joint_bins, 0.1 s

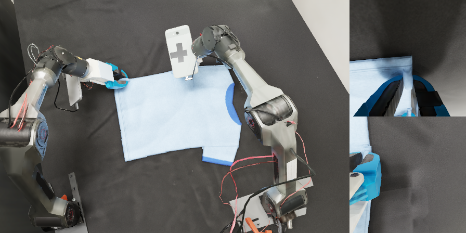R joints 4 126 -110 19 58 53, 481 -57 19, 25 36 -90, 95 9 30, 11. L joints 68 117 -85 -34 56 55, 452 147 19, 16 -48 -87, 99 12 11, 11. Camera -23 -18 952, 33 -1 -94, -6 -100 -1

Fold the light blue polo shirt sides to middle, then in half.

129 117 137 127 125 129 8 127 117 134 129 127 127 7
